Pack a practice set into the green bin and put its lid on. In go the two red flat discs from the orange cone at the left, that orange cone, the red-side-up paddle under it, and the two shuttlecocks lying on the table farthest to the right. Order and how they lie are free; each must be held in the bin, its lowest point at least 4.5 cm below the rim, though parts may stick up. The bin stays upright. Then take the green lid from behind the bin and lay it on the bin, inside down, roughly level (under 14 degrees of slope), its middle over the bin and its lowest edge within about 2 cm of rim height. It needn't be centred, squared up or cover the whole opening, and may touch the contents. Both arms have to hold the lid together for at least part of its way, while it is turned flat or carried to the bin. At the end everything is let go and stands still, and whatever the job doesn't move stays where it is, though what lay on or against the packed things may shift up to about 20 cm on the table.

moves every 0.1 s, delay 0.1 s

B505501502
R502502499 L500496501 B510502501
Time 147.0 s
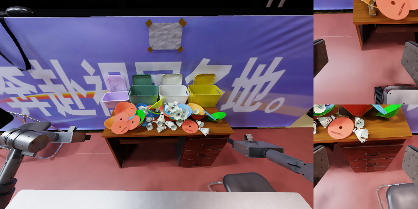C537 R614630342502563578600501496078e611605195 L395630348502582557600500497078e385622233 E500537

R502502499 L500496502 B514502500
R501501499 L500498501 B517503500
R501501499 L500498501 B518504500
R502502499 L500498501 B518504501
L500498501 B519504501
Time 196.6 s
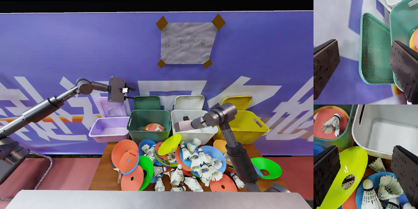C537 R541631357488582556598500521054e599629267 L460602409567553552501569428052e350590306 E500537

R550502453502493501500
R553504453502493500500
R554507454502494500524
R555509455502494500524
R557512456501495500508
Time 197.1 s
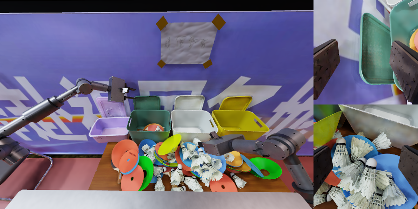C537 R568632334479578559594500534074e630621230 L460602409567553552501569428052e350590306 E500537

R558515457501496500500e551407398
R558518459501497500500e538389409
R557519462501498500500
R560523461500498500500
R559523461500499501500
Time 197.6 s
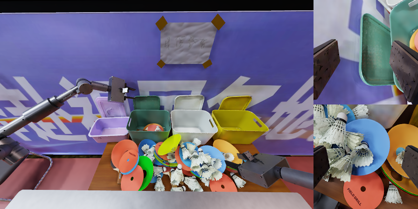C537 R598640314474575561591498541078e656572190 L460602409567553552501569428052e350590306 E500537

R556529463501501503500
R538531469501502507500
R534522479500502503500
R534532485504505506500
R530550484508510514500
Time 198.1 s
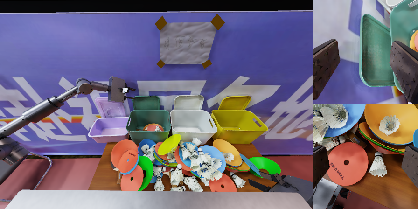C537 R621654300470570565593505537078e682528213 L459602409567553552501569428052e350590306 E500537

R520556489509510517500
R510554494509512518500
R504539498507509514500
R501526498505506509500
R502512499502503504500
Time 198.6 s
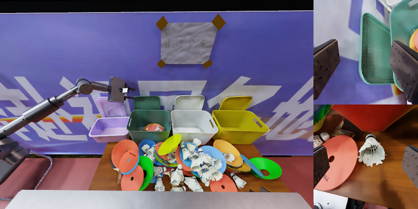C537 R630678295468552579594527521078e684554216 L460602409567553552501569428052e350590306 E500537

R499504499
hold
hold
hold
R499505506503500501492
R497510512505500502492
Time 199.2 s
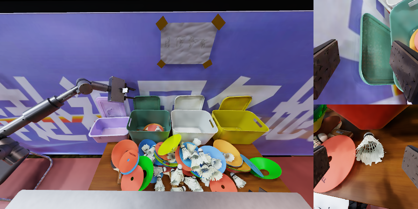C537 R630681295468550581594529520075e683559215 L460602409567553552501569428052e350590306 E500537

R494515517507500503500
R493518520508499504500
R493514518506499503500
R493510515504500501500
R494508512
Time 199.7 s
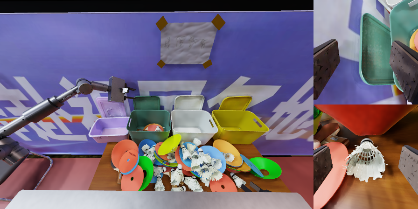C537 R628687304465538585592531524071e680573218 L460602409567553552501569428052e350590306 E500537

R495507512
R495507511
R495507511
R497503506500500500468
R499500502500500500468
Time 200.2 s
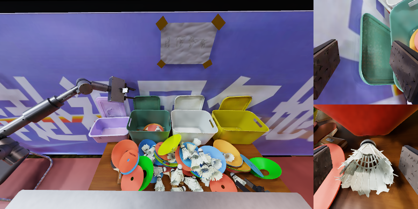C537 R625691310465537586592531524062e678579220 L460602409567553552501569428052e350590306 E500537

R500500500500500500486
R500500500500500500494
R500500500500500500494
R500500500500500500495
R504497491500500500505
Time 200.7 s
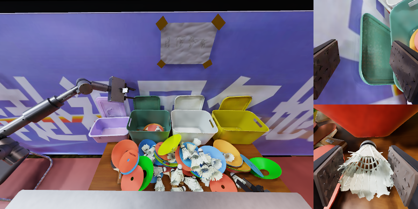C537 R625691310465537586592531524045e678578220 L460602409567553552501569428052e350590306 E500537

R507494482
R511490473499499499500
R513486469498498499500
R514478468495495495500
R513470470492492490500
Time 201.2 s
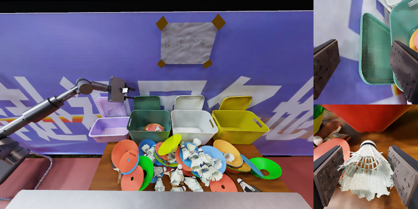C537 R629686299464540584592530525045e680570217 L460602409567553552501569428052e350590306 E500537

R510473478492492490500
R508479484493494492500
R504488493496497496500
R502496497
hold
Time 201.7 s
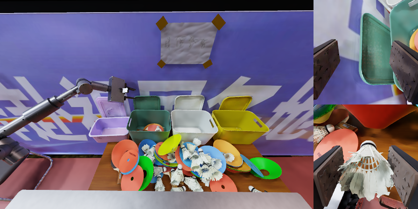C537 R633675290461553575592521533045e686547219 L460602409567553552501569428052e350590306 E500537

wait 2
R498491503500497499500
R496482506500494498500
R494464512500488496500
R491451515500484494500
R488444519501482493500
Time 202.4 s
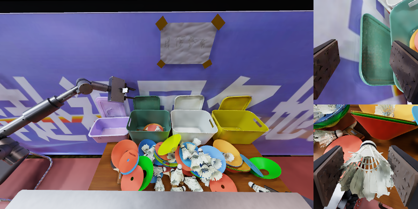C537 R630664293454555570588518543045e688536226 L460602409567553552501569428052e350590306 E500537

R484439522501480493500
R475445531502483494500
R468453537502486495500
R462466541503491497500
R456474546505495499500
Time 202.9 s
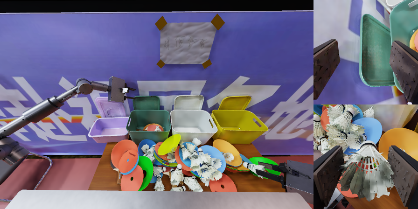C537 R617637309441558556573508568045e686509246 L460602409567553552501569428052e350590306 E500537

R452479547506497501500
R451481548506498501500
R449482549506499501500
R449483549506499502500
R446484547504501501500
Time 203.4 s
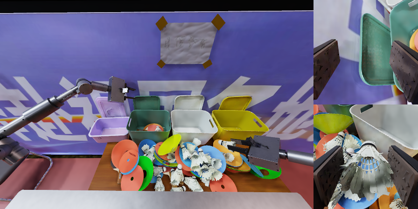C537 R592627334439553559570501571045e689525248 L460602409567553552501569428052e350590306 E500537

R444485546503502500500
R441487543501504500500
R439490541499506500500
R439493536497508499500e456605555
R435494534495509498500e437597569
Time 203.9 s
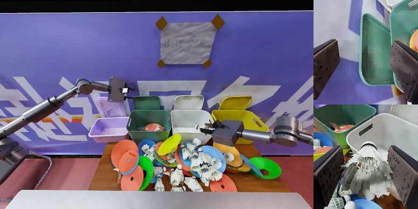C537 R564623356446554564576500565044e683573263 L460602409567553552501569428052e350590306 E500537

R432495532494511498500
R431498530492512498500
R430499528491512497500
R431500526491513497500
R433500526491513496500e393511547
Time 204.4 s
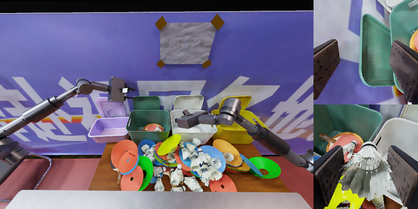C537 R531623373465567566589503545044e639607299 L460602409567553552501569428052e350590306 E500537

R431500525491513496500e392501536
R431503524491514496500
R432504525491513496500
R440519524492511497500e415482503
R448534523493509497500e426487490
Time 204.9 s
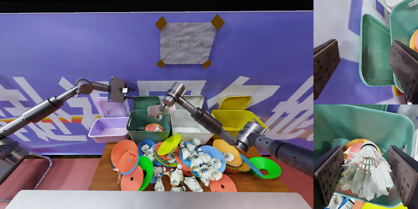C537 R497627387487579559598501520044e589604316 L459602409567553552501569428052e350590306 E500537

R468551517496505498500
R483565511
R492562510
R496555508e485511480
R497540505e485509481
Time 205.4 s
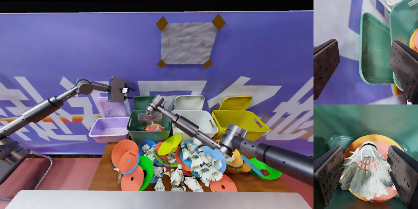C537 R485655396493582556599499513044e570604311 L460602409567553552501569428052e350590306 E500537

R498530500
R500523500
R500519500
R501513500500501500518e493502492
R500509499500501500518e493502492
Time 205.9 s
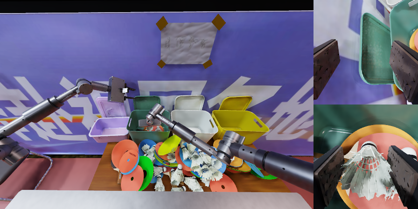C537 R484669397493583556599499513050e567606305 L460602409567553552501569428052e350590306 E500537

R500505499499500500506
hold
hold
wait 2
R500490500
R500481500
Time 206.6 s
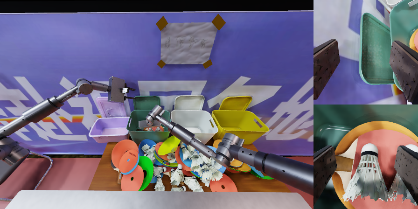C537 R484670396493583556599499513062e565607303 L460602409567553552501569428052e350590306 E500537

R500467498
R503456497
R508446492501499500500e501503497
R512439487e501504494
R513437488504492494500
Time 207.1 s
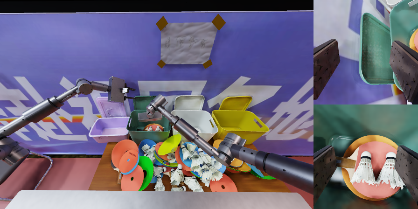C537 R486647394493582556599499514062e567607305 L460602409567553552501569428052e350590306 E500537

R511434492508483489500
R509438499510477486500 L501504505499496504468
R506445503511474484500e509495511 L502507509499493508468
R505446503512473484500e508496509 L504511517500488514485
R504447503513473484500 L506517523500482518500
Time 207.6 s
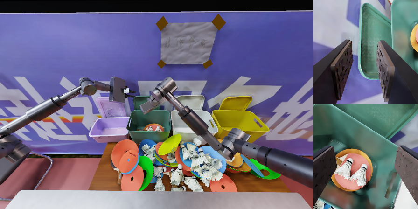C537 R490615391488574566583471548062e572604310 L459605412557560556501568427023e354588310 E500537

R504448503513473484500 L508520527500479522500
R505447503512473483500 L510520530500478525500
R506447503512473483500e509487514 L510516527500481522500
R506447504512473484500e506489511 L510515524500483518500
R504452503511476486500 L507516522500490510500
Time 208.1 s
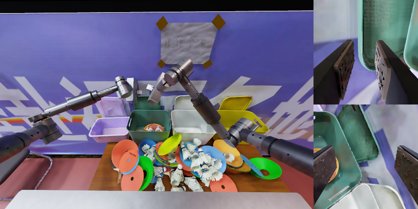C537 R493587393473564572535436569062e580598320 L461617427506574567502567426021e380582328 E500537

R503457501510478487500 L503515519500497503500
R503466502507483490500 L502513513
R503477502505489494500e495495502 L500510509
R502489501503495497500e491503495 L501505505500501500479
L500501501500501500479
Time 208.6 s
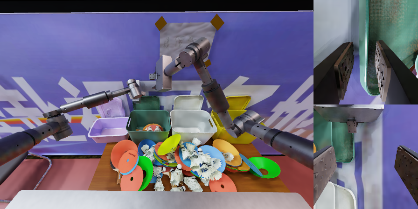C537 R495570394462559571500423564062e583591325 L463624434497574567503567426016e391580331 E500537

L500500500500500500489
L500500501500500500489
L500500500500500500489
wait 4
L500495498499500500490
L500489496498500500490
L500480493496500500490
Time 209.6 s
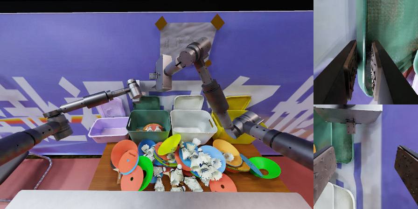C537 R495569393462559571500423564062e582592325 L463624433497575566502566425011e391579331 E500537

L500473491495500500490
L501463490499500500491
L501458490503500499492
L500456489505500499492
L500457487506500500492
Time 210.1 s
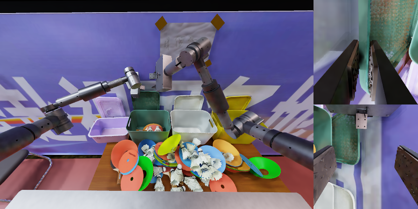C537 R495569393462559571500423564062e582592325 L463607428497576564502564424008e390574333 E500537

L499462481508500500492
L499463475510501500492
L498470470511501500492e487509494
L497477466512501500492e487514492
L498481468512501500492
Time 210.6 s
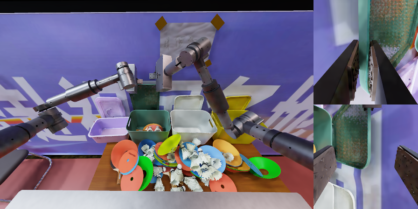C537 R495569393462559571500423564062e582592325 L463587415498564577501577436008e385573333 E500537

L498487472509500500492
L499491479506501500492
L499493487505501500492
L499497494
hold
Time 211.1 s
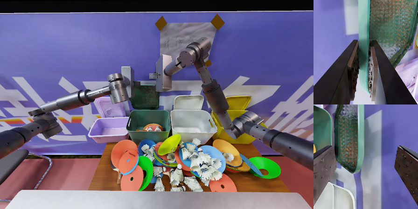C537 R495569393462559571500423564062e582592325 L462582404499553585500585447008e380576330 E500537

hold
hold
R496506504500500500468
R492512508501500500468
R489518512501501501480
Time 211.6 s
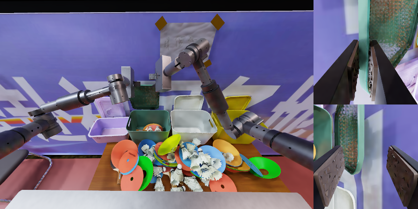C537 R494571395462559571500423564039e581592324 L462582404499553585499585447008e380576330 E500537

R488521515502501501491e488516484
R490519516e485514484
R490516514
R492512513
R493510512
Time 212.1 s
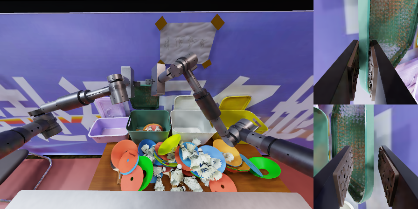C537 R488581402462558572501422563026e578597319 L462582404499553585500585447008e380576330 E500537

R496505506500500500474e491503494
R499501501500500500475e492503494
R499500499500500500491
R500500500500500500491
R500500500500500500491
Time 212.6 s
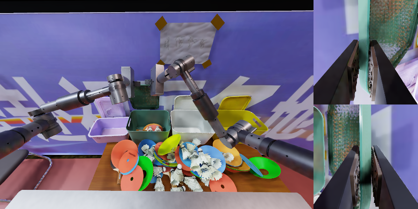C537 R487582405463557573501421562009e576599317 L462582404499553585500585447008e380577330 E500537

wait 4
R500501495502500500491 L500501495502500500492
R500501489504500500491 L499501489504500500492
R499503479507500500491 L498503480508500500492
R498504472511501500491e501528472 L498505472511501500492
R499510465514501499491e505536461 L498510465514501500492
R499514462516501499491 L497517462516501500492
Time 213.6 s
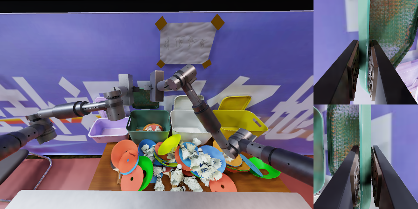C537 R487583395464546581501413550009e579607309 L462583394500540592500592460008e376581326 E500537

R498521462518501500491 L497521462518501500492
R498524463518500500492 L496526463518500500492
R500525466517500500492 L498530464517500501492
R500529467518500499492 L498530465518500501492
R500532470518500499492 L498532469518500500492e502525481
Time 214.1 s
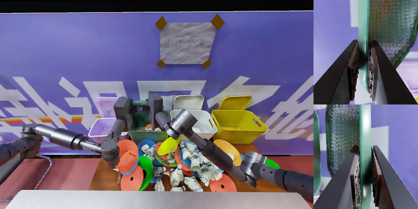C537 R486594376464517592501402518009e591623291 L461594375501507600500600493008e372591318 E500537

R499533472517500499492 L499536471517500500492e505525481
R499536474516500499492 L499539474516500500492
R500537477517500499492 L499539477516500501492
R500533481515500499492 L499535481514500501492
R499529484512500499492 L499531483512500500492
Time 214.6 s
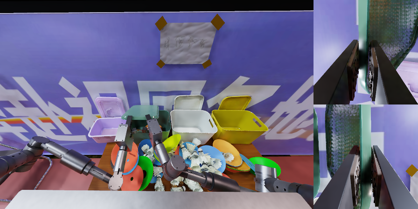C537 R485612363464488593501401488009e602629279 L461612362501476597500597524008e376602310 E500537

R499519488509500499492 L500521488508500500492
R499512492506500500492e498503491 L501514492505500500492
R500506497503500499492e498503488 L500506496503500500532
R500501498 L499502498501500500532
L499503491500500500519
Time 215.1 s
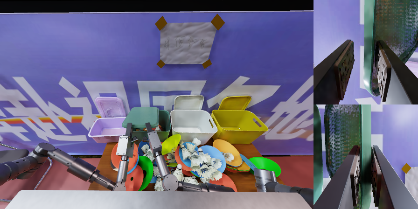C537 R485621358464479591501403478009e602630275 L460620358501464593501593536030e381608306 E500537

L500507484
L493505476
Re498502491 L486501470
R500505499498500500492e498503487 L475491473
R500510498495500500492 L466481479
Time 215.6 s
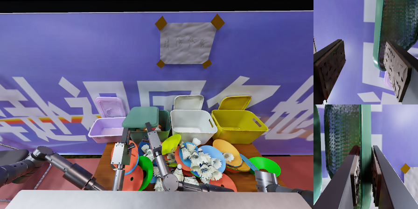C537 R485621358464479591500403478009e602630273 L457620347501464593501593536040e378609303 E500537

R499518496491500500492 L463479482e464490493
R500525494487500500492 L464479482e465489492
R500529493485500501491 L472485486
R500529493485500501490 L481490491
R501522495489500501489 L490495496
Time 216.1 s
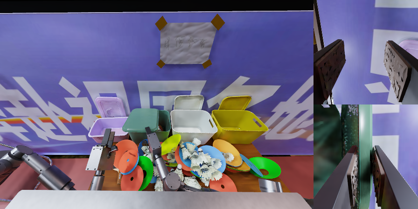C537 R485630355464496593500400495013e601632267 L440610338501464593501593536040e364604301 E500537

R501515497492500501487 L497499499
R500508499496500501487
R501503500499500501486
hold
hold
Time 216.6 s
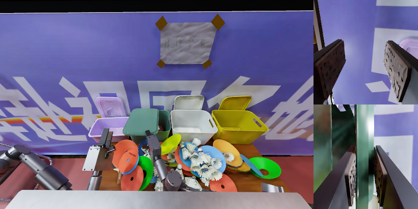C537 R484635354464504593500400504014e601632263 L439609337501464593501593536040e362603301 E500537

hold
hold
R500501500499500501514
R500502500499501501510
R500504500500502499533
R500505500499504499528
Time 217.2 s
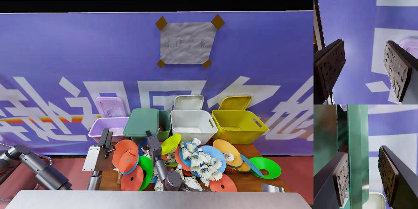C537 R485638354465506593501400507034e600632262 L439609337501464593501593536040e362603301 E500537

R501510499498507499512
R501513498497509499500
R501514498497510499500
R501515498497511498500
R500514498496511498500
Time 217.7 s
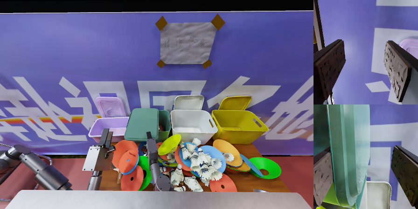C537 R486645354480511597501401512054e590632258 L439609337501464593501593536040e362603301 E500537

R500514498496510499500
R500510499498507499500e481496504
R500507500499505499500e487497508
R499500492
R499497483
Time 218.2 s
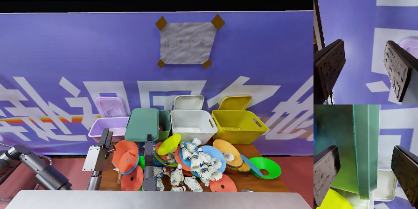C537 R487650353494516599502401516054e581630257 L439609337501464593501593536040e362603301 E500537

R501487473500498499500
R502479466500495499500e519504491
R501466475500490500500e529505498
R501455487500487500500
R502464494500490500500
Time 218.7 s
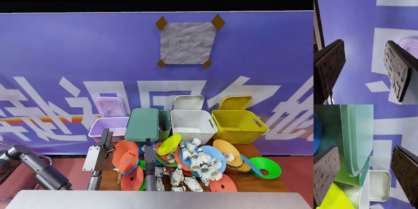C537 R487638340484516597501401516054e588632253 L439609337501464593501593536040e362603301 E500537

R501477496500493500500
R500490498500497499500
R500497500
hold
hold
